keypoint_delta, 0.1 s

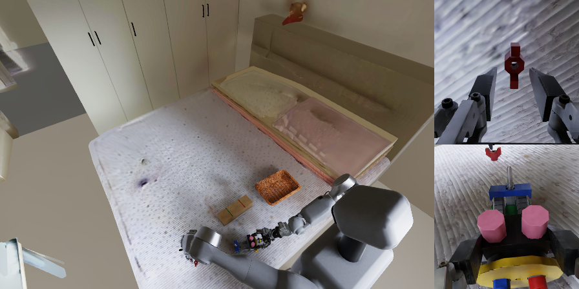R 206 1415 516, -85 50 -15, -18 -1 98, 64. L -129 1447 422, 0 100 0, 100 0 -1, 34. Camera 1495, 0 73 69, 100 0 0

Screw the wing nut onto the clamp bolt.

R500500500496500520504500480 L501513500505500500496501501
